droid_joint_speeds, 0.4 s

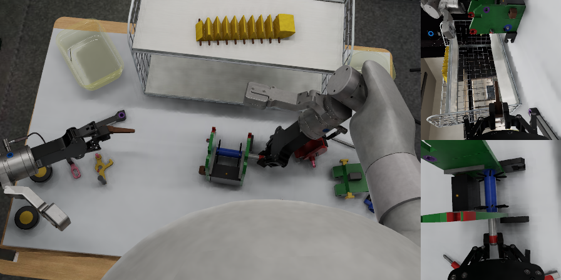R joints 38 4 -30 -32 -29 11 80, 400 -44 31, -28 51 -81, 94 -5 -35, 12. L joints -25 40 68 -27 79 -42 75, 393 277 98, 52 -83 -17, -15 11 -98, 11. Camera 96 34 1021, 32 4 -95, 11 -99 0

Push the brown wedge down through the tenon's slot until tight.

[0.00, 0.00, 0.00, 0.00, 0.00, 0.00, 0.00, 1.00, -0.11, 0.00, 0.12, -0.01, 0.21, 0.26, 0.09, 1.00]
